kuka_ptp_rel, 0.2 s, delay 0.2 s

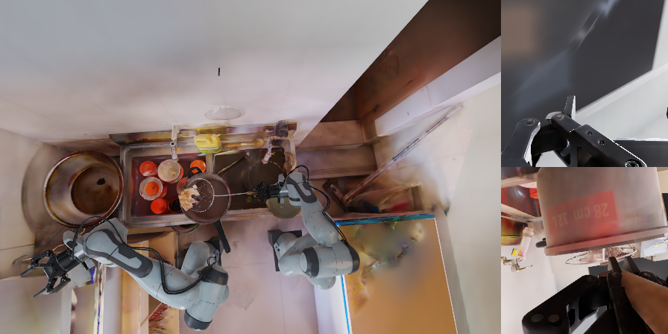R joints 35 -10 -40 -160 77 109 -141, 339 -63 207, 3 96 -29, -98 8 18, 11. L joints 66 -36 -7 -139 112 113 -110, 78 767 674, -52 81 29, -83 -56 7, 87. Camera 267 -11 1568, 16 -5 -99, -11 -99 3

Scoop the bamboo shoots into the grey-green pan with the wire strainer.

R: PTP_REL {A1 -0.03, A2 0.00, A3 -0.02, A4 -0.10, A5 0.06, A6 -0.01, A7 -0.24}
R: GRIP(0.0)
L: GRIP(87.5)
